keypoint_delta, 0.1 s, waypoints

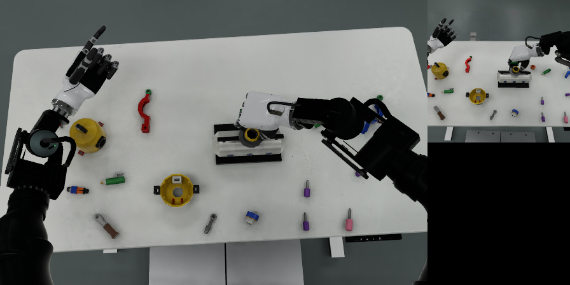R 90 846 288, -16 94 -30, -88 0 48, 35, tips -42 123 189, -44 176 205, -49 122 151, -69 128 142, -89 134 133. L -242 700 450, 44 -73 52, -7 55 83, 103, tips 35 64 194, 36 194 203, 44 111 155, 65 115 148, 87 119 142. Camera 959, 0 95 30, 100 0 0

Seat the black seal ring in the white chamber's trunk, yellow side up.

R499499501469501517529500484t500500500
